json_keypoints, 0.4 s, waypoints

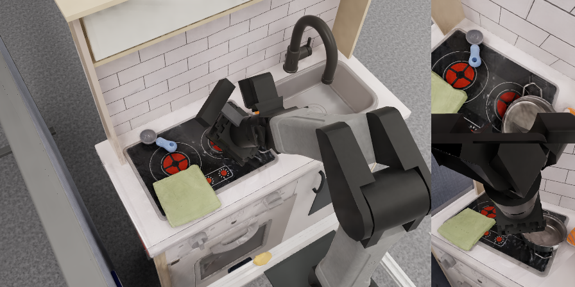R 364 -33 90, 62 22 -75, 49 -86 15, 32. Camera -61 264 893, 47 -28 -83, -51 -86 0
{"arm": {"points": [290.2, -59.8, 180.5, 351.6, -10.9, 86.1, 377.1, -55.2, 93.9]}}

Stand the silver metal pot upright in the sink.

{"arm": {"points": [290.0, -59.2, 179.7, 351.5, -12.5, 84.3, 376.1, -57.0, 92.3]}}
